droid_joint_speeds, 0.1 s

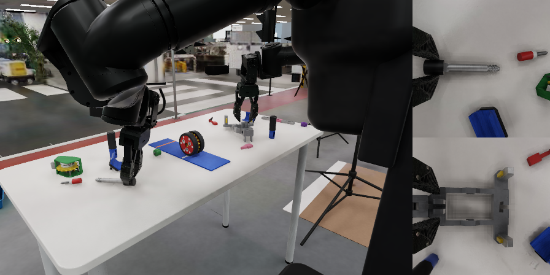R joints -46 -56 57 -100 -145 13 -82, 440 -288 71, 9 -7 -99, -63 -78 0, 39. L joints -45 60 -67 -105 136 9 72, 418 288 18, 17 11 -98, 55 -83 0, 24. Camera -232 644 403, 65 -68 -34, -72 -70 0

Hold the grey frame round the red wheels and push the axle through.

[0.01, 0.03, 0.03, 0.06, 0.04, 0.01, 0.06, 0.60, 0.00, 0.00, 0.00, 0.00, 0.00, 0.00, 0.00, 1.00]
